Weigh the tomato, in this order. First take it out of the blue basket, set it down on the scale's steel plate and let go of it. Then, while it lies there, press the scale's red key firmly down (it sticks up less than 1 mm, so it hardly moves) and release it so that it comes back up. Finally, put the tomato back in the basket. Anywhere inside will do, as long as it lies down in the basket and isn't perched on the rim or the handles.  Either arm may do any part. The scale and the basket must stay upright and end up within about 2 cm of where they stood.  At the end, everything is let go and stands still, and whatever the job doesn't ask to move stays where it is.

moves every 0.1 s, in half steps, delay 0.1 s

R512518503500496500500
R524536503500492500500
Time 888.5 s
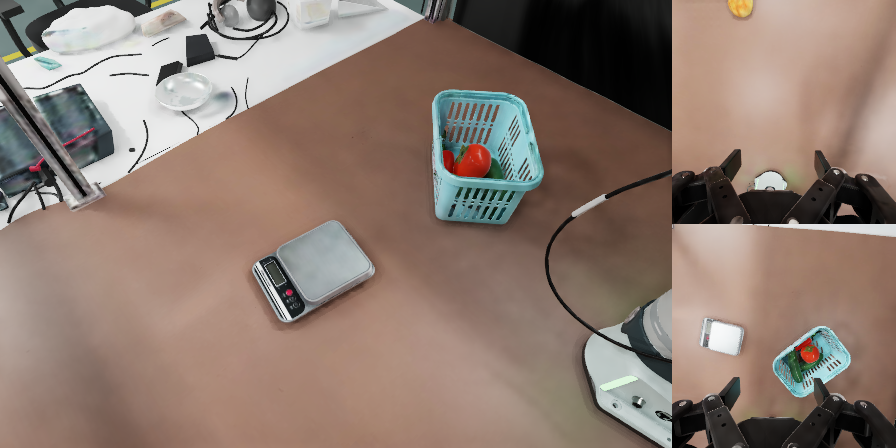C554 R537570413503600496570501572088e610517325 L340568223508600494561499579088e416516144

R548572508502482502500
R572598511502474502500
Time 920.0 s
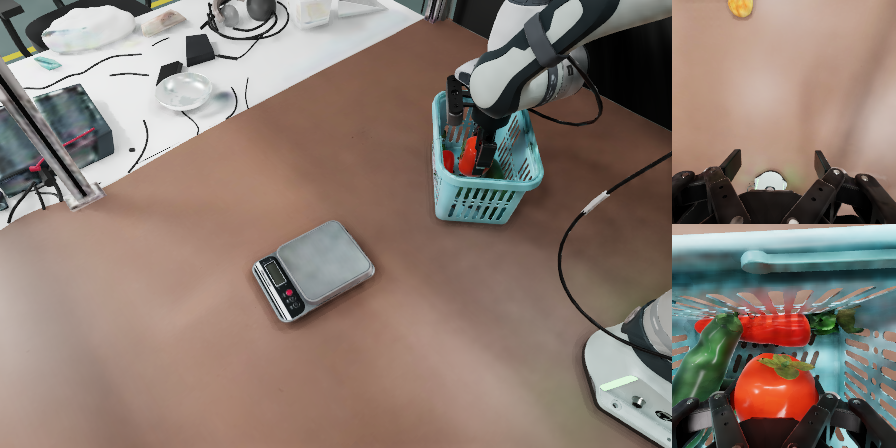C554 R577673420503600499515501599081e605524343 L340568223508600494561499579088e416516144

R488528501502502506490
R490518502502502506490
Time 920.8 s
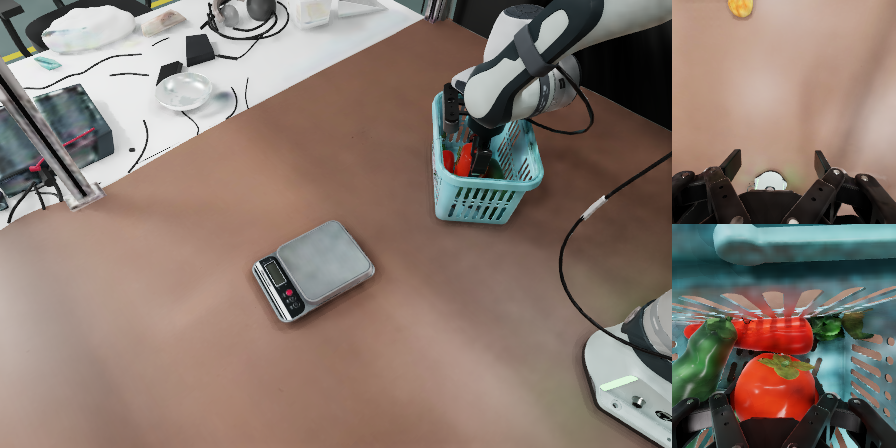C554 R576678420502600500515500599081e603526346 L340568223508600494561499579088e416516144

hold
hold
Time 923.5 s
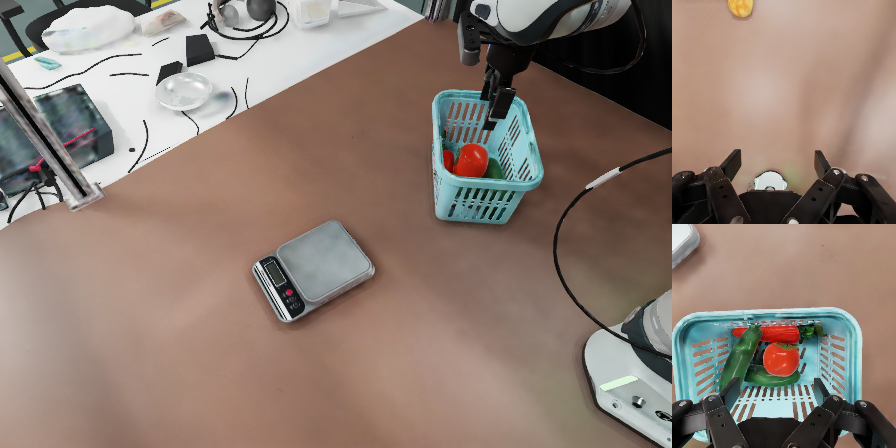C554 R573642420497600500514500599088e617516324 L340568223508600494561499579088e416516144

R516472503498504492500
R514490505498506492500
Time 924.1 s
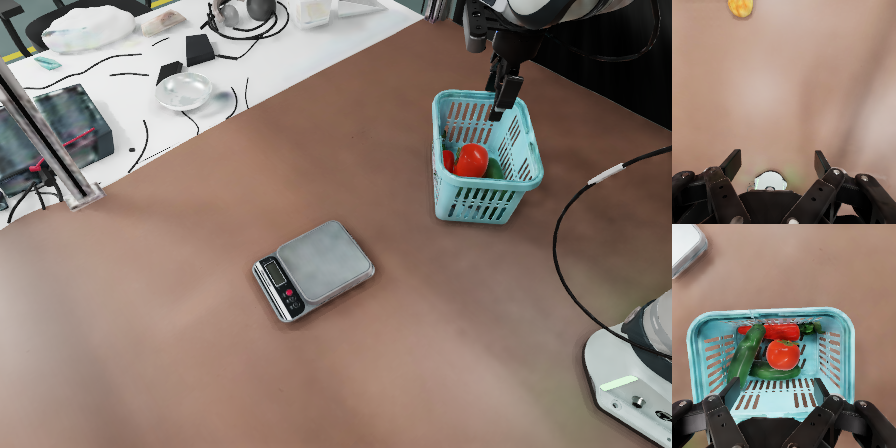C554 R574635419498600500514500599088e619516321 L340568223508600494561499579088e416516144

R504496508
R502500504
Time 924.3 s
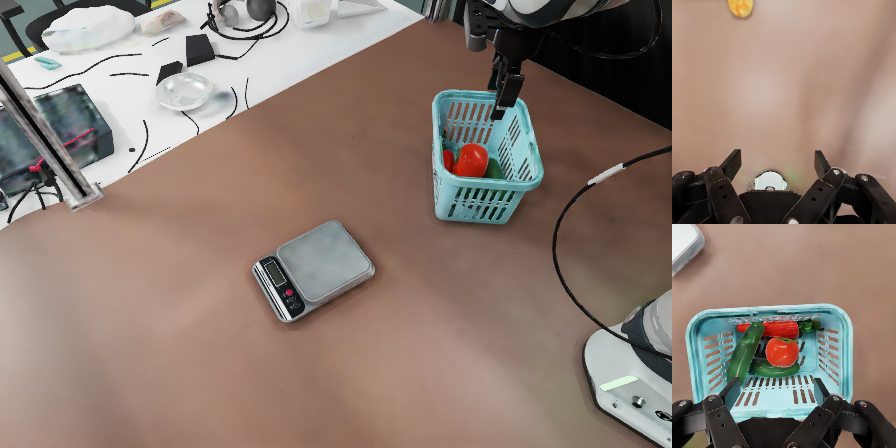C554 R575634420499600500515500599088e619516321 L340568223508600494561499579088e416516144

hold
hold
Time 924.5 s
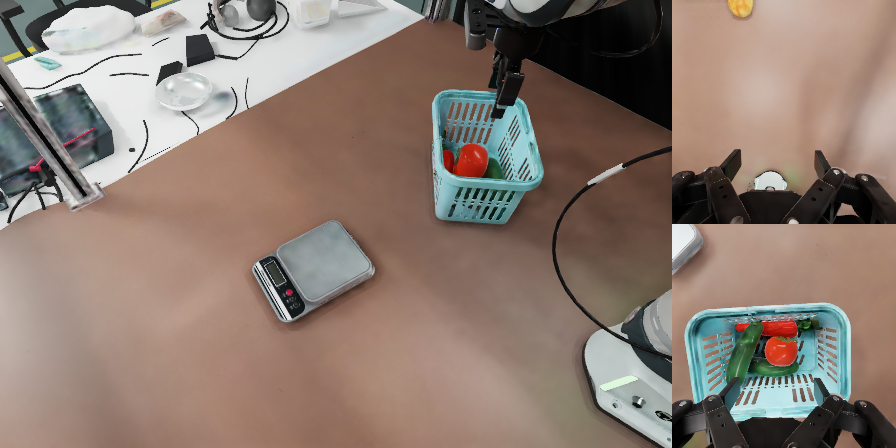C554 R575634420500600500516500599088e619516321 L340568223508600494561499579088e416516144

hold
hold
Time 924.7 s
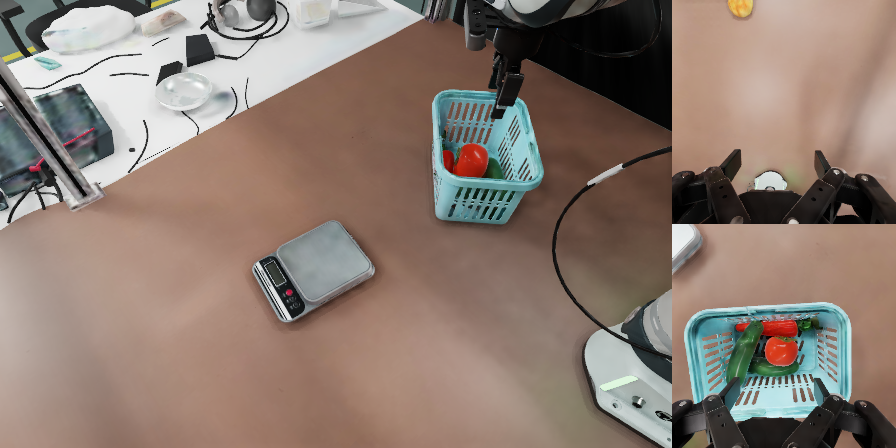C554 R575634420500600500516500599088e619516321 L340568223508600494561499579088e416516144

hold
hold
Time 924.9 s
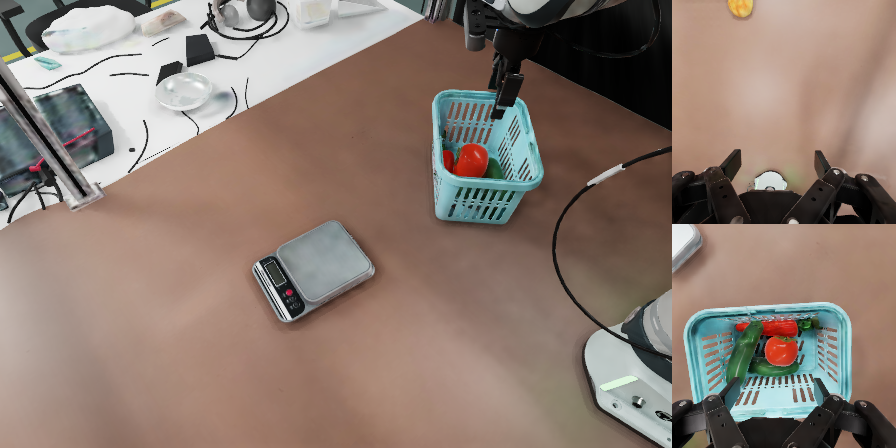C554 R575635420500600500516500599088e619516321 L340568223508600494561499579088e416516144

hold
hold
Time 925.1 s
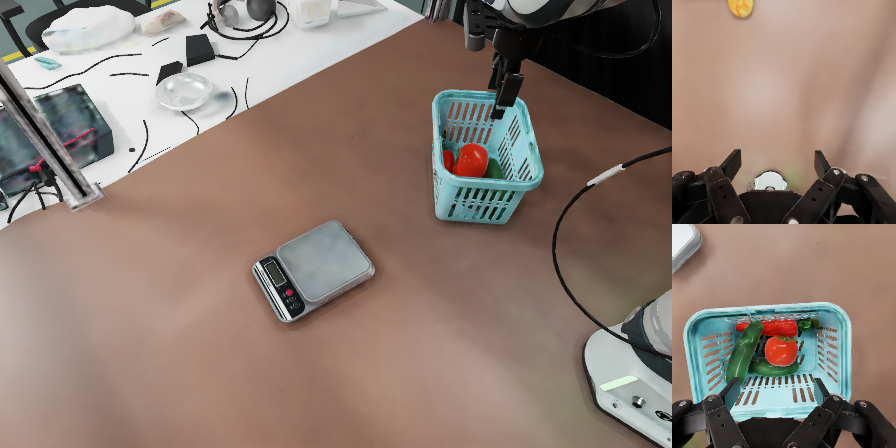C554 R575635420500600500516500599088e619516321 L340568223508600494561499579088e416516144

hold
hold
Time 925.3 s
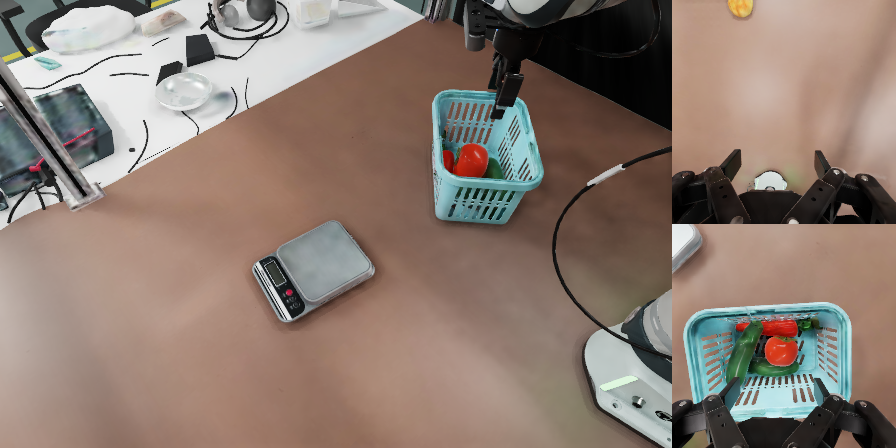C554 R575635420500600500516500599088e619516321 L340568223508600494561499579088e416516144

hold
hold
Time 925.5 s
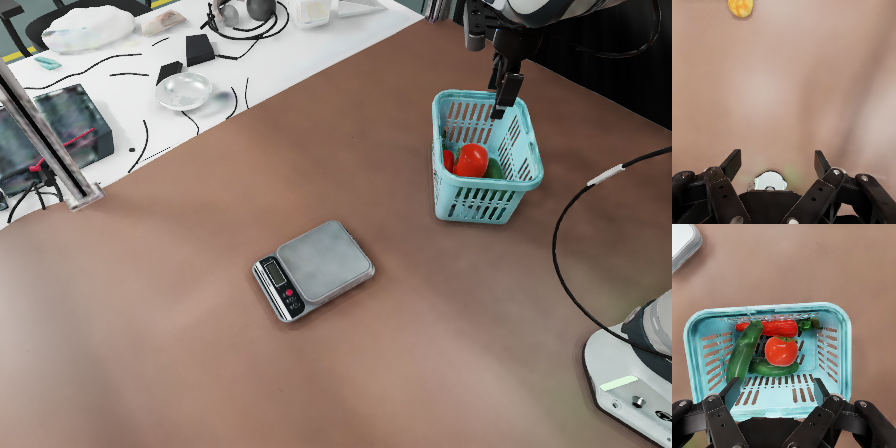C554 R575635420500600500516500599088e619516321 L340568223508600495561499579088e416516144

hold
hold
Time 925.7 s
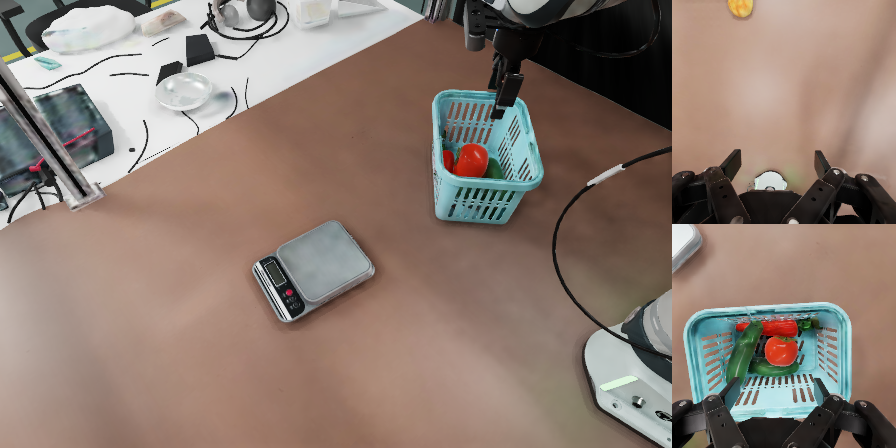C554 R575635420500600500516500599088e619516321 L340568223508600495561499579088e416516144

hold
hold
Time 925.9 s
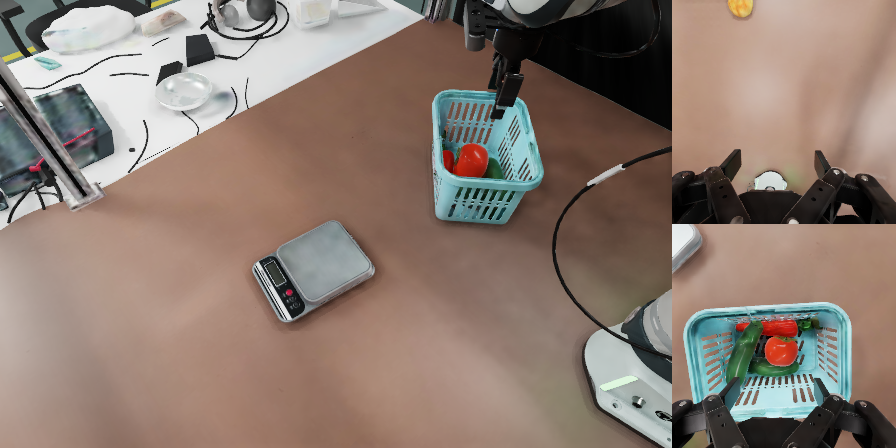C554 R575635420500600500516500599088e619516321 L340568223508600495561499579088e416516144

done
